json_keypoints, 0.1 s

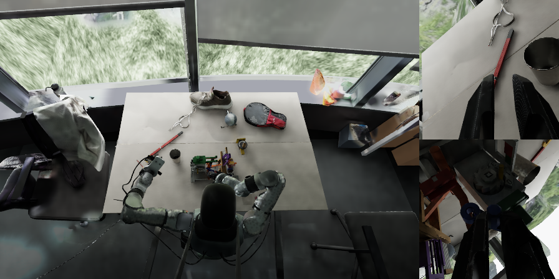R 236 34 167, 46 55 -70, -5 80 59, 11. L 303 296 156, 89 -15 -43, -36 -80 -48, 15. Camera -92 37 1154, 46 1 -89, 7 -100 2
{"right": {"points": [180.7, -31.6, 250.7, 237.0, 21.3, 157.5, 235.4, 46.4, 176.0]}, "left": {"points": [196.2, 314.0, 207.1, 296.8, 282.3, 147.2, 309.5, 310.7, 164.1]}}

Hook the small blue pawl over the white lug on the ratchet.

{"right": {"points": [187.1, -26.8, 244.2, 242.5, 31.1, 154.3, 240.4, 47.3, 165.7]}, "left": {"points": [196.1, 314.1, 206.9, 296.8, 282.3, 147.2, 309.6, 310.7, 164.1]}}
